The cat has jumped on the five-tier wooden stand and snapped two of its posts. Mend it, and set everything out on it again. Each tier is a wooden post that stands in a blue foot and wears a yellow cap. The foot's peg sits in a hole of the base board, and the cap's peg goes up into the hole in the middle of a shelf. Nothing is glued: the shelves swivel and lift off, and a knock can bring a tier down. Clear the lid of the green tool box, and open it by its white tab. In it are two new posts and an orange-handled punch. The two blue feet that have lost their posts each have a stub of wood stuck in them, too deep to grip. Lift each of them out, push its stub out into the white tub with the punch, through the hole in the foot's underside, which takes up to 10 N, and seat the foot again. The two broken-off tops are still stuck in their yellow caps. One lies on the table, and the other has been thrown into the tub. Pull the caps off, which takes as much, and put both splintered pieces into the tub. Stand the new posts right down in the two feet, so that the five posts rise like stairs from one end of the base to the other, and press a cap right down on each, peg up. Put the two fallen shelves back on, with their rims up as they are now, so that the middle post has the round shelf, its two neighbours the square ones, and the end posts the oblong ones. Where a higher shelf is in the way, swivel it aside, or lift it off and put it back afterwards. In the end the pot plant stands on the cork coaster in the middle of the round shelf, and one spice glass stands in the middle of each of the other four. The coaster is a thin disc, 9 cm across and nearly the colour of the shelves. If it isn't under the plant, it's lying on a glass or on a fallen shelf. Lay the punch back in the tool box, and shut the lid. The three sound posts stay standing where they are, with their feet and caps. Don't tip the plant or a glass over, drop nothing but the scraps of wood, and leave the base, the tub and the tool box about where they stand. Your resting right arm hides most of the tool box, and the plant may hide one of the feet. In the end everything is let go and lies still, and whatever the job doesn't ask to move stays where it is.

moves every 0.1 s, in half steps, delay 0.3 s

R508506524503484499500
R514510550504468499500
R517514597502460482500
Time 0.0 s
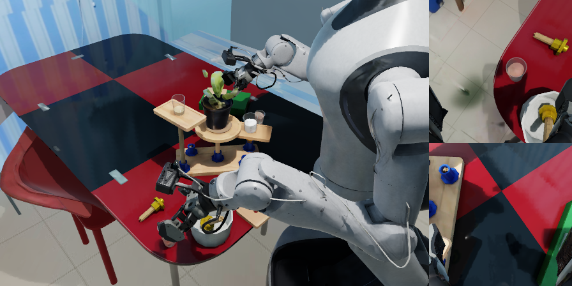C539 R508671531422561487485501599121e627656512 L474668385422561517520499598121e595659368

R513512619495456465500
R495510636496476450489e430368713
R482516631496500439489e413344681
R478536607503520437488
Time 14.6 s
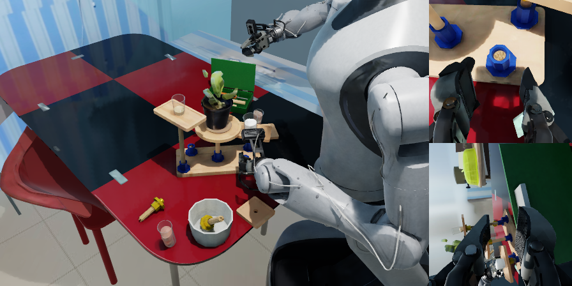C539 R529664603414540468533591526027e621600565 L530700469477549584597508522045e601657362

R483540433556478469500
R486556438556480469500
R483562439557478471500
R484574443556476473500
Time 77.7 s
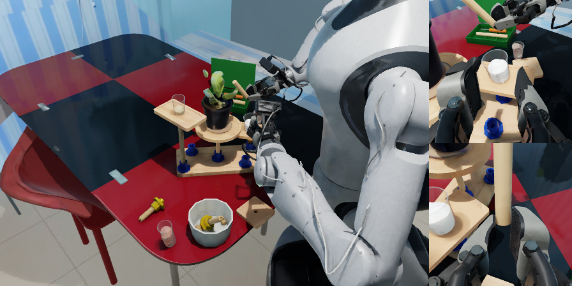C539 R530670519411526461458493591015e622587565 L538660475495504600599512505034e570646339

R522470402501460545490e409548517 L505460504511506504500
R518480419499468534490 L506476502508504503500
R515490438498476525490 L501488503
R509498469500488513490 L501496503
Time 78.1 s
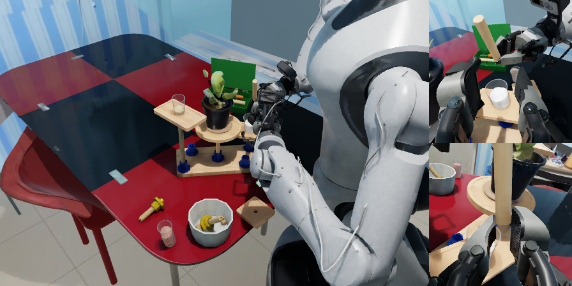C539 R535660499422496438441473576015e611594569 L540648477500491600599516501034e568646340

R505502487
hold
hold
L505496521
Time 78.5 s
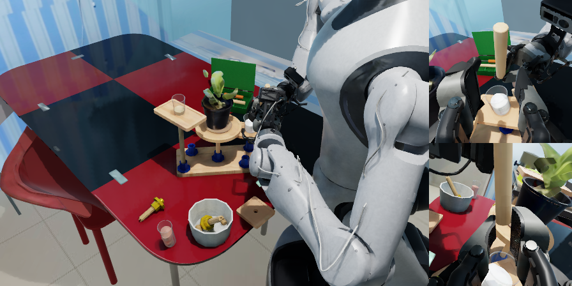C539 R537657489433484428436464568015e600599570 L540646477501488599599516501034e568646341

L508496543502502501500
L509494548
L505498540
L503496529
L502498524
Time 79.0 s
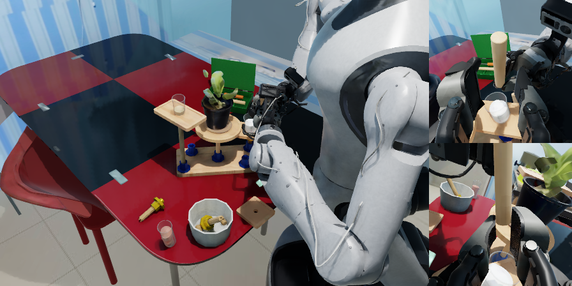C539 R537657489433484428436464567015e600599570 L541645482502488599599517500034e567648344

L500500513
L501502504
L502502501500500500466
L502502501500500500466
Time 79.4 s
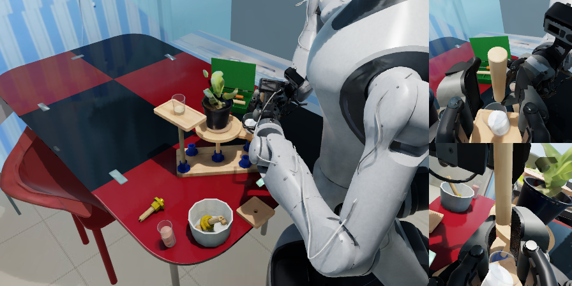C539 R537657489433485428436464567015e600599570 L541644487503487599599517500034e565650349

L502502501501500498478
L500502500501500498485
L500500500500500500485
L500500500500500500485
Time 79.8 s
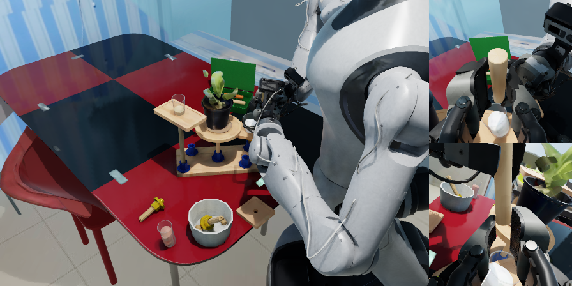C539 R537657489433485428436464567015e600599570 L541644488503487599599517500015e565650350

hold
R500500500498500499518
R500500500498500499518
R500500500500500500515
hold
R516504520
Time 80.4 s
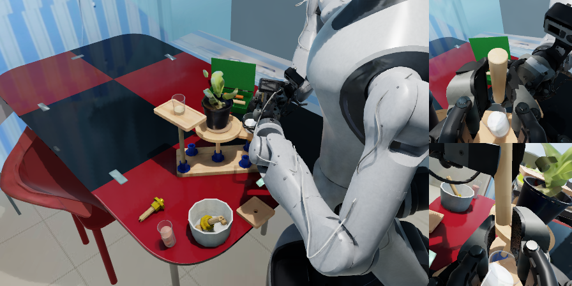C539 R537657489433484428436464567022e600599570 L541644488503487599599516500015e565650350

R531508538
R538518554503508486500
R538520556503516473500
R518526564506526458500 L496516492495496496490
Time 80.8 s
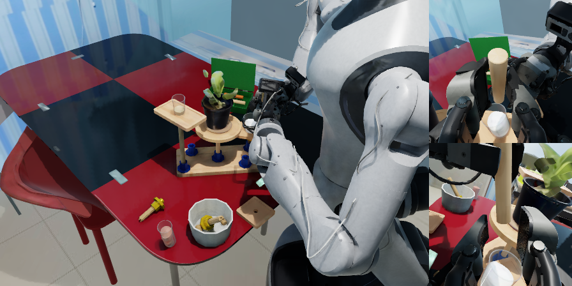C539 R539657491433484427435464567031e602598570 L541644488503487599599516500015e565650350

R497532569508532448500 L490532486489490494490
R478534581508534448500 L485554476484484490490
R468538584508534448500 L482564468481478487490
R461542588508534448500e527450482 L476578471476476483490
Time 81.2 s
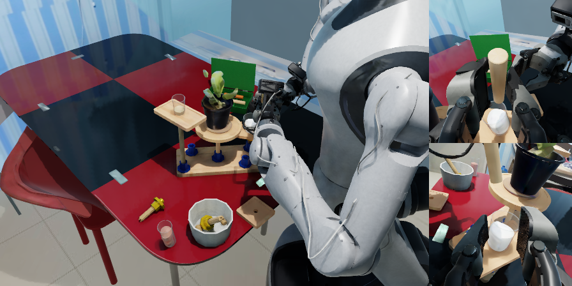C539 R544664502423503436437477574031e612590568 L540646487500490599599515501015e566650349

R459540587507532450500e515460486 L476584477476476483490
R461542586508530448500 L474584484479478486490
R461540586508530448500 L474586489479478486490
R459534585505528449494 L477576492481480487490e530514517
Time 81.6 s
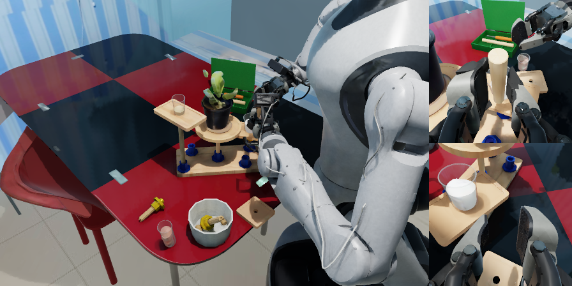C539 R538674520418539457452496588031e622580564 L536661482484505599599507515015e572650345

R458532585505528449494 L482566492485484488490e528514516
R456532589507528450500 L480552491489486490490
R453530585505528449500 L482542492490488492490
R453530585503528448500 L491524495495494496490
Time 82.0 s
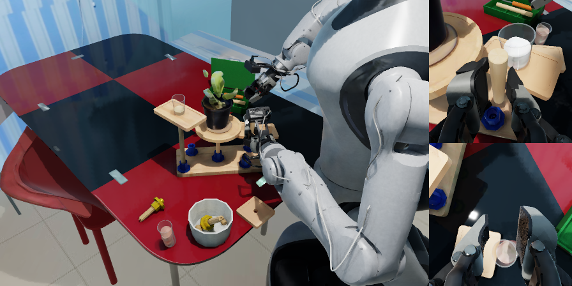C539 R532685538435572476474508596028e622578564 L531677479471521594596501529015e577652347

R451528585503528448500 L496516499
R452530583503528448500 L498510499
R451530580503528448500 L500508500
R455528575503528450500 L500504500
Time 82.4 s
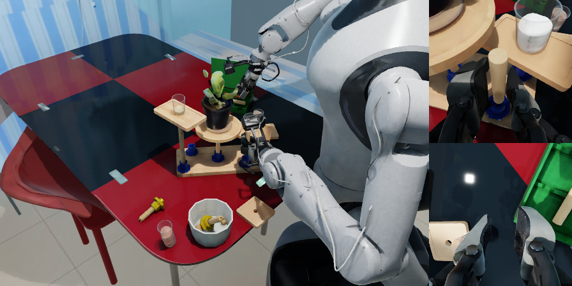C539 R527693557466594490499510599026e612586568 L528685478466527590594499535015e579653348

R455526569501528454500
R463520553502522465500
R468516537502516475500
R479508518502508488500e455532482
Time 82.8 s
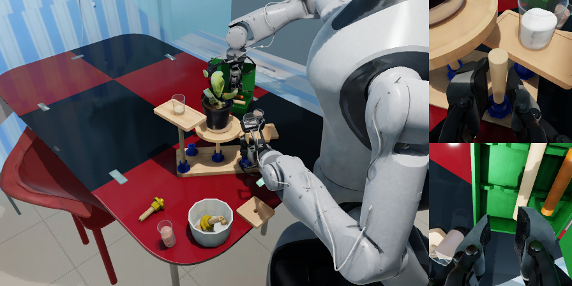C539 R522699574504600496522503597026e592600569 L528686478466527590593499536015e579653349

R488502504e484518492
R498502495
hold
hold
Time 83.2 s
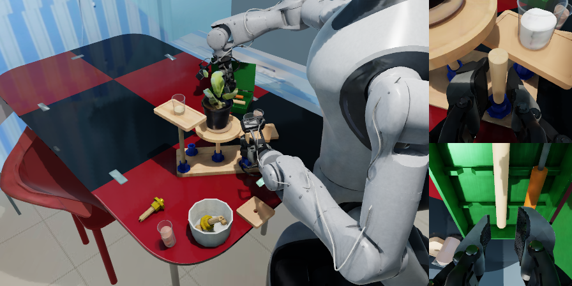C539 R518702581519598497531497595026e578609566 L528686478466527590594499535015e579653349

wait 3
R502518501 L500504500
R506538500 L500508500
R510544497 L500508500
R510538495 L502506501
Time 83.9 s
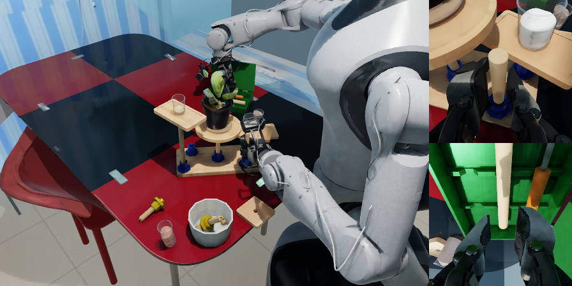C539 R518702581519598497532497595026e577610566 L528686478466527590594499535015e579653349

R506528496 L502506501
R503522497 L502508501
R503518497 L502508501
R503518497 L502508501
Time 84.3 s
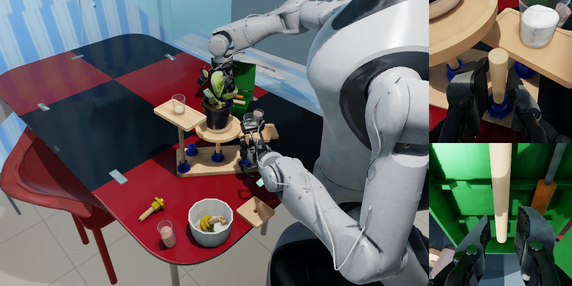C539 R519709581518598497532497595026e577612565 L528687478466527590594499535015e579654349

R503512497 L502510501
R501506496 L500512500
R501502498498500499474 L502508501
R501502498498500499474
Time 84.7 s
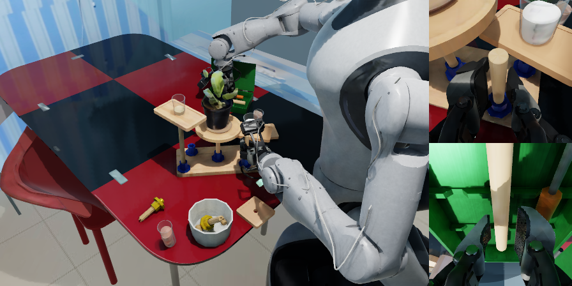C539 R520712581519598497532497595026e576613564 L528689478466527590594499535015e579654349

R501502498500500500485
R501502498500500500486
R501476498500500500486e502480507
R501452498e511470512
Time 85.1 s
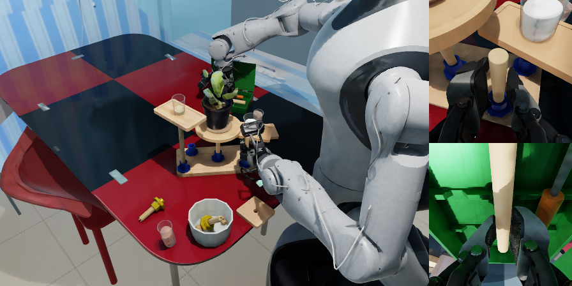C539 R520713581519598496532498595015e576613564 L528690478466527590594499535015e579654350

R496426501498492512490
R492418499494484523490
R486430478491474537490
R480448459490466547490
